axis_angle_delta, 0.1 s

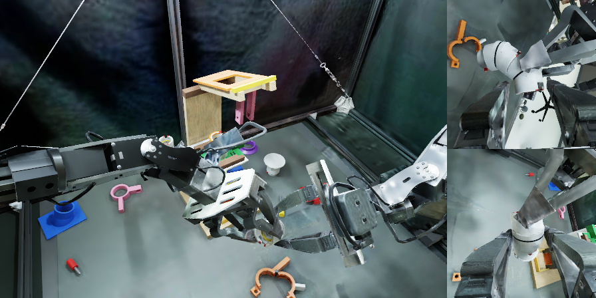R -15 -3 218, 36 79 -49, 83 -3 55, 36. L -18 20 225, -39 -66 -64, -53 -41 74, 45. Camera -225 189 633, 67 -32 -67, -42 -91 1

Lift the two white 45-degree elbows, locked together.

right gripper: 0.0
left position: 0.6 1.2 1.1; rotation: 0.12 0.98 -0.15 0.4; gripper: 5.2
